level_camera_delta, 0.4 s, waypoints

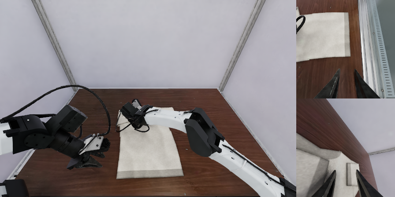R 14 532 537, 36 39 85, 63 -77 10, 45. L -173 463 207, 61 79 -4, -1 -5 -100, 32. Camera 575, 0 63 77, 100 0 0

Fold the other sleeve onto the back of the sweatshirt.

R484470510512501513501 L500500500500500501499
